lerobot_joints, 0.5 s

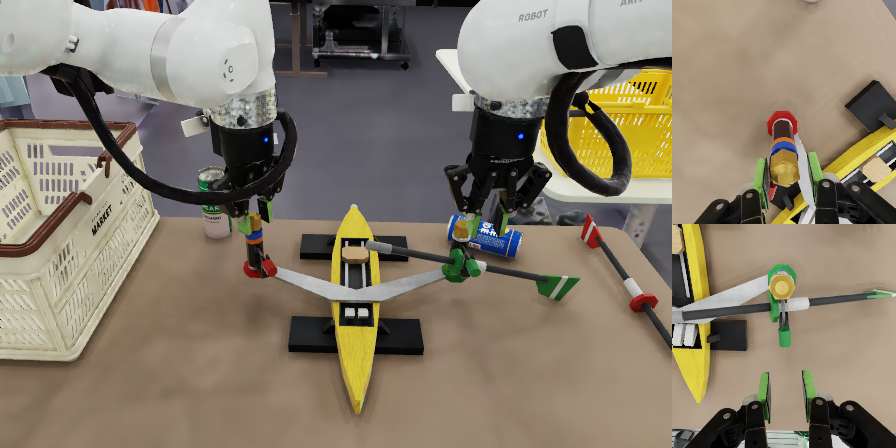R joints 10 -5 11 -118 1 114 17, 490 -208 195, -1 0 -100, 10 -100 0, 33. L joints -37 15 12 -100 -3 117 -75, 571 125 141, 0 0 -100, 78 -62 0, 38. Camera -93 -8 585, 83 1 -56, 2 -100 2
{"right_j1.pos": 10.1, "right_j2.pos": -5.2, "right_j3.pos": 11.4, "right_j4.pos": -118.4, "right_j5.pos": 1.3, "right_j6.pos": 113.8, "right_j7.pos": 16.5, "right_grip.pos": 37, "left_j1.pos": -37.3, "left_j2.pos": 15.4, "left_j3.pos": 12.4, "left_j4.pos": -99.9, "left_j5.pos": -3.1, "left_j6.pos": 116.5, "left_j7.pos": -74.5, "left_grip.pos": 43}

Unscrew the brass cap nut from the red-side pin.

{"right_j1.pos": 10.1, "right_j2.pos": -5.2, "right_j3.pos": 11.4, "right_j4.pos": -118.4, "right_j5.pos": 1.3, "right_j6.pos": 113.8, "right_j7.pos": 16.5, "right_grip.pos": 37, "left_j1.pos": -36.9, "left_j2.pos": 15.2, "left_j3.pos": 12.2, "left_j4.pos": -99.9, "left_j5.pos": -3.1, "left_j6.pos": 116.3, "left_j7.pos": -64.9, "left_grip.pos": 42}
